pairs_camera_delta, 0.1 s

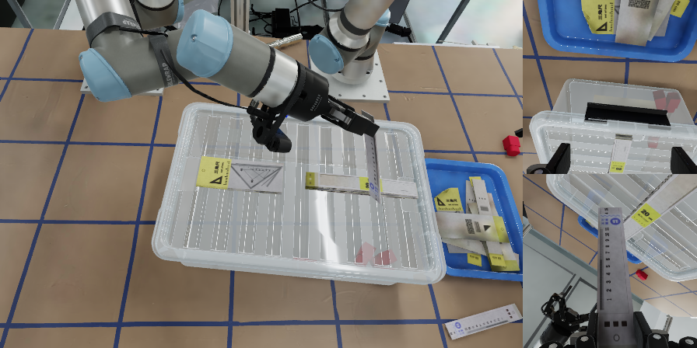R 175 -84 576, 83 27 49, -32 -48 82, 34. L 512 -37 655, -56 41 72, 1 88 -48, 88. Camera 830, 6 -49 -87

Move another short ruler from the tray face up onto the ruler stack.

R: position x=-20 y=+27 z=+38 rotation rx=-24.5 ry=-11.8 rz=-12.9 grip=-34 | L: position x=+16 y=+44 z=+63 rotation rx=+0.0 ry=+21.4 rz=-12.6 grip=-1
